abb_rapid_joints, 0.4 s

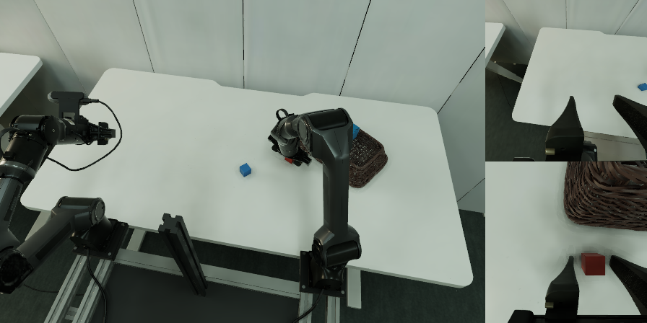R joints 23 123 -65 -40 30 91, 388 -200 19, 29 -18 -94, -53 -85 0, 65. L joints 7 36 -36 0 54 0, 187 328 285, 63 7 -78, 11 -99 0, 69. Camera -279 -140 915, 57 10 -82, 16 -99 -1
T_ROB_R: MoveAbsJ [22.8,123.4,-64.8,-40.1,30.1,90.7], vmax, fine, tool0;
T_ROB_R: g_MoveTo 65.4;
T_ROB_L: MoveAbsJ [7.2,35.6,-35.9,-0.4,54.4,0.4], vmax, fine, tool0;
T_ROB_L: g_MoveTo 69.3;

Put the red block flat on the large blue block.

T_ROB_R: g_MoveTo 7.9;
T_ROB_L: g_MoveTo 69.7;
